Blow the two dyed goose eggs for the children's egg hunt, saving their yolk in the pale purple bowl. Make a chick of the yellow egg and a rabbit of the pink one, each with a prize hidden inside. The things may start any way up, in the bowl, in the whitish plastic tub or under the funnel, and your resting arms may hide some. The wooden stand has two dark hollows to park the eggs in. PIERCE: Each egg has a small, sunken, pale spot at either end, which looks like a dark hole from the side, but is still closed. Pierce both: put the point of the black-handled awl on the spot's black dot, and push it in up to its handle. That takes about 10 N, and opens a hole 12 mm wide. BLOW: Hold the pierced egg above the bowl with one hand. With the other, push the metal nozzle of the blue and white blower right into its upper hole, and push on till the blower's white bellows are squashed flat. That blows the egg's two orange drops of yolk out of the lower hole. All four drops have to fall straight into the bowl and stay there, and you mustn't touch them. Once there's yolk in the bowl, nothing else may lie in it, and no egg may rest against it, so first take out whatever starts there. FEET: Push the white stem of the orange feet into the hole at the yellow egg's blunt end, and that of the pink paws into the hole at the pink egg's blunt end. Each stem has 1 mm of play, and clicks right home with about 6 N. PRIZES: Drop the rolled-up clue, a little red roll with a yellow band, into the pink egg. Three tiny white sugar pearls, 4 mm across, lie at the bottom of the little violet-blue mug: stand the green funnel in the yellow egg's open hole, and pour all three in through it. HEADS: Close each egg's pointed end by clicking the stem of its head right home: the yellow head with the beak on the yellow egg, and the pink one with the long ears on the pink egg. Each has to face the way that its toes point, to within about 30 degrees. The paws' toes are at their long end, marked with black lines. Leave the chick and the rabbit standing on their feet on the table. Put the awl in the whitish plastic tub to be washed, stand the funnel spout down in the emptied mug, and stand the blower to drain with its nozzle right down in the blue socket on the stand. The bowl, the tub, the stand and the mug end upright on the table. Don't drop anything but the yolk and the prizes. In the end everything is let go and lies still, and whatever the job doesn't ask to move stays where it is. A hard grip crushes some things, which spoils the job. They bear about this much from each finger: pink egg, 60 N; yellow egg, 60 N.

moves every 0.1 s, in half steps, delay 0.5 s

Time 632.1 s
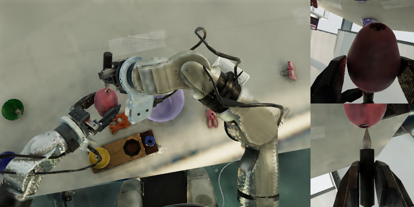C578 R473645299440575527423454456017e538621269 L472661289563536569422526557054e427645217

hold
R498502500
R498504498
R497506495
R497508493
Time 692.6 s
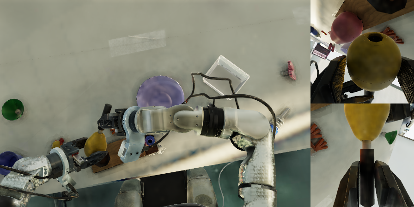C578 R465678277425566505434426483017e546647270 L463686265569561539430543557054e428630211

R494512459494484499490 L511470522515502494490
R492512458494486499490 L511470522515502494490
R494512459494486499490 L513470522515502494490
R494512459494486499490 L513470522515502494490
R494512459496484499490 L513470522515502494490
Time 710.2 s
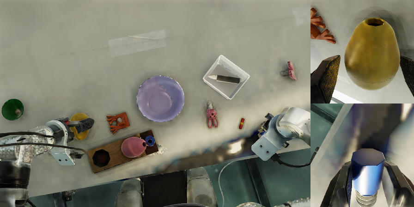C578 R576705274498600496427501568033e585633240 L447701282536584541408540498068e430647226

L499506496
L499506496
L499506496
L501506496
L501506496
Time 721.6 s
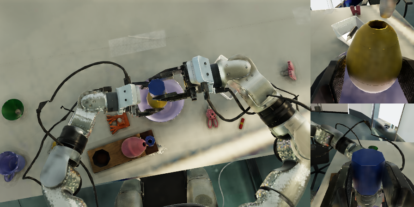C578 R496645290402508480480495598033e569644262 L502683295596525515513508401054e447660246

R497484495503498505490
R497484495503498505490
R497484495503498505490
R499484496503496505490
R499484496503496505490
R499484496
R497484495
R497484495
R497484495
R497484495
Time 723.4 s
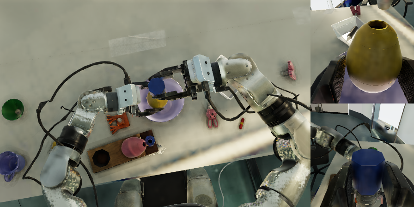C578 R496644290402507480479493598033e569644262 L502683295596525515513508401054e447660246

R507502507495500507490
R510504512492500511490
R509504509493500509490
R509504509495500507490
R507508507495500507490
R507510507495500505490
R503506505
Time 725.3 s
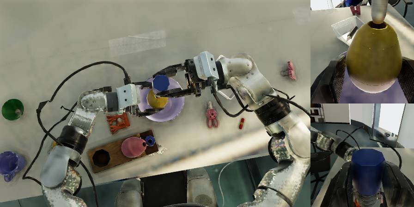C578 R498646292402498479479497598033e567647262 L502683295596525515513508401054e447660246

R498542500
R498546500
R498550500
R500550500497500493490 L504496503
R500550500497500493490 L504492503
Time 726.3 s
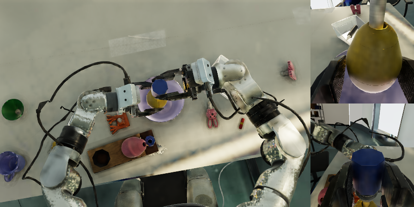C578 R497656293402496479479496598033e565653262 L502683295595526515514508401054e447660246

R501542496496500489490 L508478503507502493490
R501544496494500489490 L507476505507502493490
R501542496493500491490 L505476507507502493490
R501540494493498491490 L505476505507500493490
R501534494495498491490 L505478505507500495490
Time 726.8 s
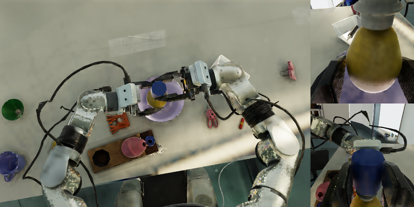C578 R497661293402496479479496598033e563656262 L502683295595526515514507401054e448660246

R503530494495498491490 L507476505507500495490
R501530494493498491490 L508478503507502495490
R501530492493498491490 L506478503507502493490
R501528494494500489490 L506476503507502493490
R501528492494498489490 L505476505507502493490
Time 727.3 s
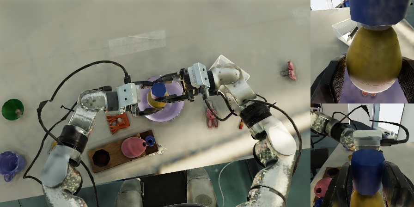C578 R496663293402497479479496598033e562657262 L502682295596525515514508401054e448660246

R501528492494498489490 L505476505507502493490
R501528492493498491490 L505476505507502493490
R501528492493498491490 L505476505507502495490
R501528492493498491490 L505476505507500495490
R501522494495498493490 L504484503507500497490
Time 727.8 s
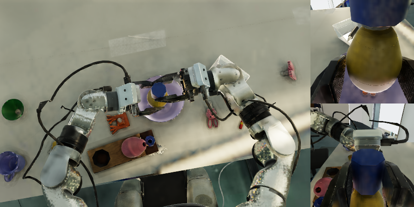C578 R497664293402497479479496598033e562657262 L502682295596525516514507401054e448660246

R501514494497498493490 L504490501504502499490
R501508494497498495490 L502498498502502498490
R501502494498498498490 L501504496500502500490
R501478492
R503456492
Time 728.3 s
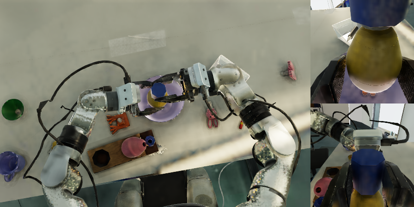C578 R497664293402497479479496598033e562657262 L502682295595525515514507401054e448660246

R502440490
R501438492
R503436492
R503428494 L496504501
R503422494 L496506501
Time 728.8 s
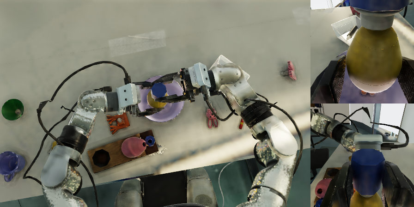C578 R497659293402497478479495598033e564655262 L502683295596526515513507401054e448660246

R503424494 L496506501
R501454494 L477490517497490504490
R501480496 L456476534495480503490
L454470539495478503490
L452468533494474499490
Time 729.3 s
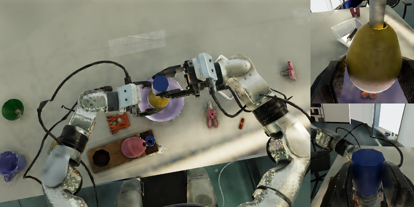C578 R498644292402498478478496598033e567647262 L502682295596525515513508401054e447659246

L445470530494468501490
L441476515494462499490
L447488500494462497490
L452498485495462495490
L457498477497462493490
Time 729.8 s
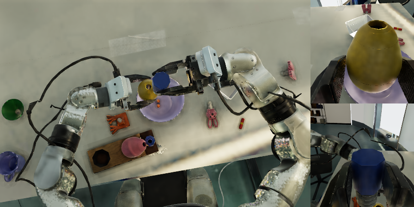C578 R498639291403498478478497597033e568644262 L494678301592528526525506403054e443656244

L466508460499464492490
L473514449502468490490
L489504464505480493490
L496502471507486493490
L496512473507488495490
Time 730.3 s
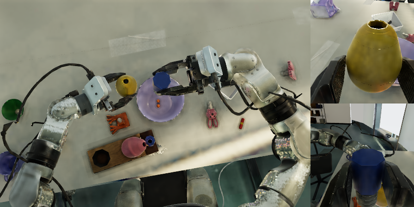C578 R498639291402498478478497598033e568643262 L480677301580531552554502416054e435653234

L491522466505488497490
L496518471504492499490
L499510482
L500512488e500512486
L498518490502498502490e502516486
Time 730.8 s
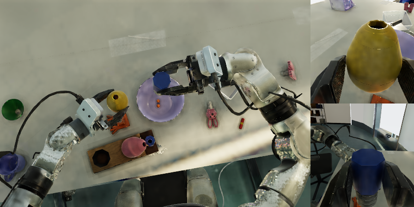C578 R498639291402498478478497598033e568643262 L476682292570527566569498428054e430652223

L498520490
L497518491
L497516491
L497520491502498502490
L498518490
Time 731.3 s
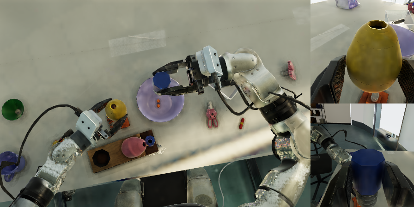C578 R498639291402498478478497598033e568643262 L475685288567525569572497431054e429653219

L499514492
L499510492
L501508494
L501508494
L501508494
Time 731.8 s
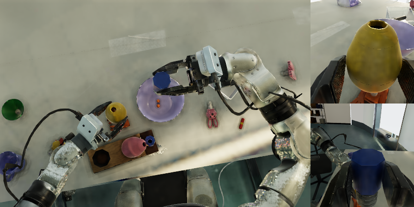C578 R498639291402498478478497598033e568643262 L475688288566525571573499432054e430656218

L501508494
L501508492
L501508492
L501506494
L501504496
L501504496
L501504496
L501504496
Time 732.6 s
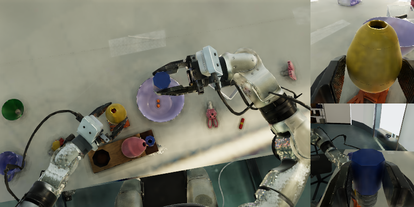C578 R498639291402498478478497598033e568643262 L474688287566525571574499432054e430656217

L501504496
L501504496
L501504496
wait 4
L502504498
L503510496
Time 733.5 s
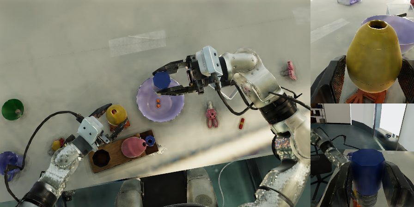C578 R498639291402498478478497598033e568643262 L474689287566525571573499432054e430657217

L503514496
L500510498
L500504500
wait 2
L500504500
L500506500
L500506500
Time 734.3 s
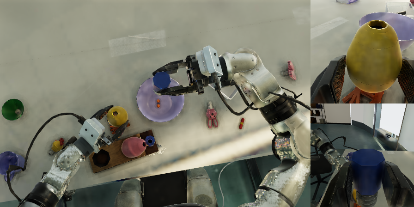C578 R498639291402498478478497598033e568643262 L475691286566525571573499432054e431658217

L498506498
L498508498
L500508500
L500510500
L500510500
L500506500
hold
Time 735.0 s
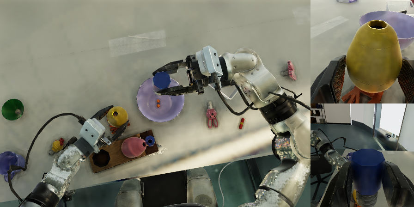C578 R498639291402498478478497598033e568643262 L475692286566525571574499432054e431658217

hold
hold
L500506498
L500514500
L498520498498500502490
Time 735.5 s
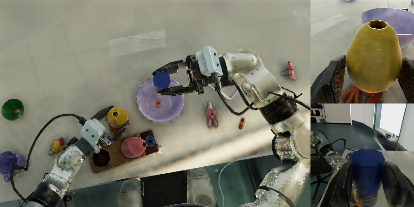C578 R498639291402498478478497598033e568643262 L475693286566525571574500432054e431660217

L497528495493500503490
L493534491489500504490
L494540489487498506490
L494538489487498506490
L496532489489498506490
L496538485485500506490
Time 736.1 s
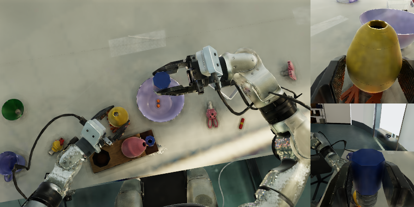C578 R498639291402498478478497598033e568643262 L475694286566523571573500432054e432661217

L494540485485500506490
L495544483483500505490
L495548481483498505490
L495552481481498507490
L495550481481498507490
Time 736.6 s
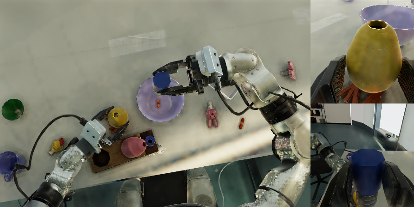C578 R498639291402498478478497598033e568643262 L475696286566524571573500432054e432662217

L495550481481500507490
L495548481481500507490
L495548481481500507490
L493548481479498507490
L493548481478498509490
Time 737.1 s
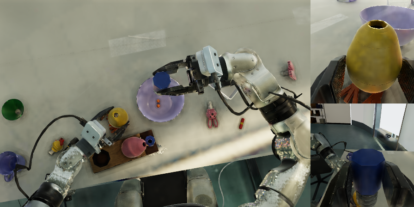C578 R498639291402498478478497598033e568643262 L475696286566523571573501432054e433662217

L493548481479498507490
L493550481480498509490
L493550481481498507490
L493548481481498507490
L496536485485500506490
L497524491490500502490
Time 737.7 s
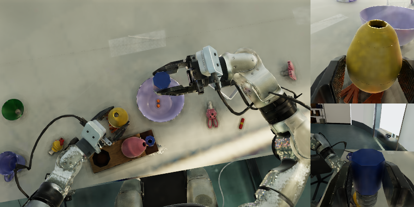C578 R498639291402498478478497598033e568643262 L475696286566523571573501432054e433662217

L501512496494500501490
L502502500496500499490
L495490505496502501490
L491476509494504501490
L481474515496512499490
L480472525499520496490
L476484527499526496490
L472494524499530496490
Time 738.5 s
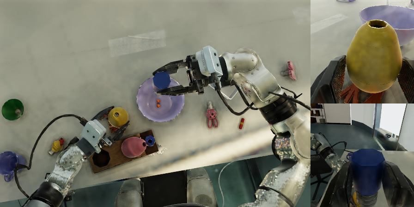C578 R498639291402498478478497598033e568643262 L475696286567524570572501431054e433662218

L475504518499526496490
L476510514501520496490
L480514509500510498490
L484512510
L489508506502500500490
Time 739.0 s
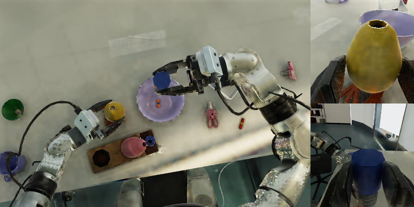C578 R498639291402498478478497598033e568643262 L473692290579525556558499419054e434661224

L493506507
L493512505
L493512505
L493514503
L494518501494496499490
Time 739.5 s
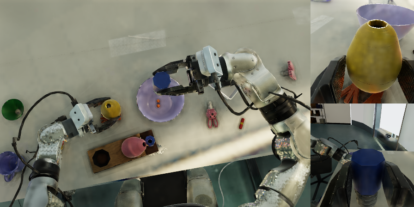C578 R498639291402498478478497598033e568643262 L470695291585524547549498413054e439665230

L494518501492496499490
L494518501492496501490
L494518499490496500490
L494518497490496500490
L494518497490496500490
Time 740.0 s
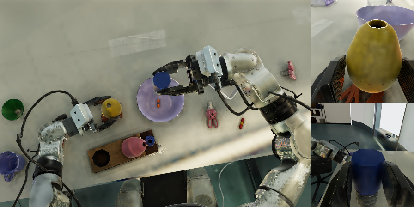C578 R498639291402498478478497598033e568643262 L471696292586521547547502412054e441666232

L494516497490496500490
L494516497490496500490
L494516497490496500490
L492518499492496501490
L496512499494498501490
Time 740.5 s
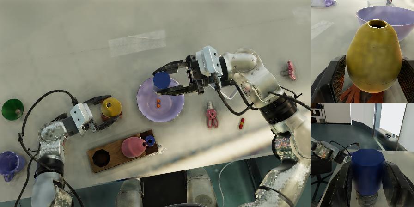C578 R498639291402498478478497598033e568643262 L471695292586520547547502412054e441667233

L500504500498500500490
L500506498496500499520
L498506500496498501520
L498506500496498501517
L500504498
L498504500
L498504500
L496504499
L496504499
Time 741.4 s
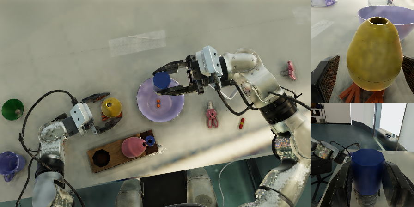C578 R498639291402498478478497598033e568643262 L471696292586520547548502412072e442667233

L498504500
L477496490
L457486477
L446476471
L445470475497496495500
L450472482490492497483
L454474485484488498483
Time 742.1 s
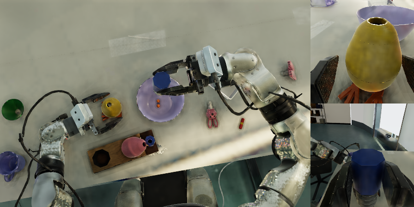C578 R498639291402498478478497598033e568643262 L470696292586521547548502412073e440666232

L463478492474482498490
L466480499468476497500
L469488501464472497500
L469496501462470496500
L467500501462470498500
